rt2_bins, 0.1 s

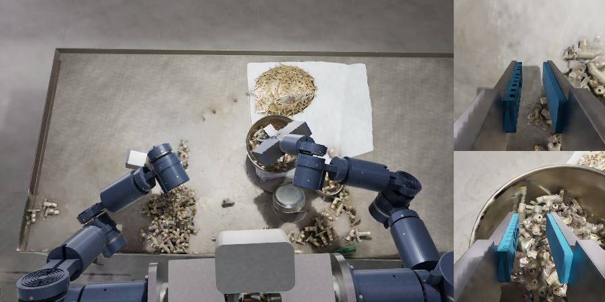R 469 -90 156, 42 30 -86, 56 -83 -1, 22. L 401 276 99, 14 25 -96, -18 -94 -27, 16. Camera 21 34 1329, 33 0 -94, -4 -100 -1

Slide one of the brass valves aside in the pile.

0 129 129 131 128 128 128 200 129 117 121 132 131 124 213
